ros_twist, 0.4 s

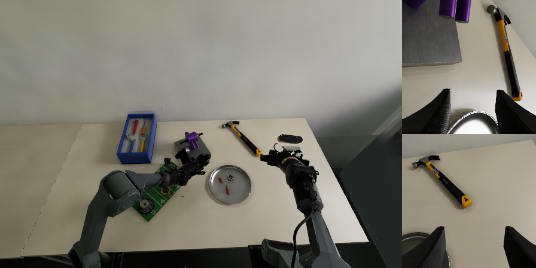R 303 -367 267, 75 -15 -64, -20 -98 -1, 56. L 406 -90 89, 69 -50 -53, 10 -65 75, 42. Camera -111 -55 895, 64 -2 -77, -4 -100 0

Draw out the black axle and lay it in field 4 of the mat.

right_twist: {linear: {x: 0.000, y: 0.000, z: 0.000}, angular: {x: 0.00, y: 0.00, z: 0.00}}
right_gripper: {position: 0.056}
left_twist: {linear: {x: 0.032, y: 0.059, z: 0.021}, angular: {x: -0.42, y: 0.12, z: 0.53}}
left_gripper: {position: 0.042}
